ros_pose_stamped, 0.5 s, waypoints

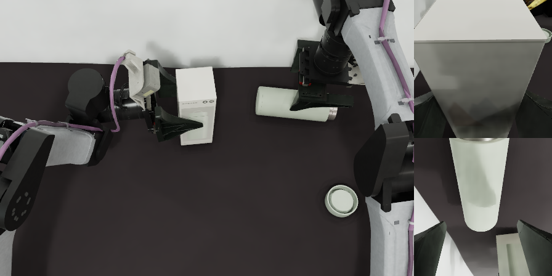R 465 -209 97, -1 0 -100, -99 10 1, 86. L 412 -3 110, 10 -99 5, -99 -10 1, 68. Camera 5 -3 849, 42 -3 -91, -1 -100 3
right_pose: {position: {x: 0.4645, y: -0.2086, z: 0.0970}, orientation: {x: 0.671, y: -0.742, z: -0.005, w: 0.002}}
right_gripper: {position: 0.0862}
left_pose: {position: {x: 0.4121, y: -0.0028, z: 0.1102}, orientation: {x: 0.514, y: -0.459, z: 0.536, w: 0.487}}
left_gripper: {position: 0.0677}

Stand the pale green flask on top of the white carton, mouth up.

right_pose: {position: {x: 0.4647, y: -0.2086, z: 0.0970}, orientation: {x: 0.671, y: -0.742, z: -0.005, w: 0.002}}
right_gripper: {position: 0.0865}
left_pose: {position: {x: 0.4097, y: -0.0023, z: 0.0965}, orientation: {x: 0.516, y: -0.459, z: 0.532, w: 0.489}}
left_gripper: {position: 0.0629}
